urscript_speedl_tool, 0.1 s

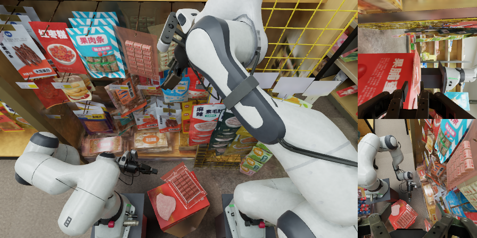R -34 529 470, -49 87 10, 21 0 98, 88. L -128 1283 392, 98 5 -19, 5 -100 -2, 28. Camera 1682, 1 86 51, 100 -1 0

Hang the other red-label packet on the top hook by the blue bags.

speedl(in_tool([0.000, 0.000, 0.000, 0.00, 0.00, 0.00]), a=5) # right
rq_move(0) # right
speedl(in_tool([-0.001, -0.027, 0.006, -0.05, 0.00, -0.03]), a=5) # left
rq_move(175) # left
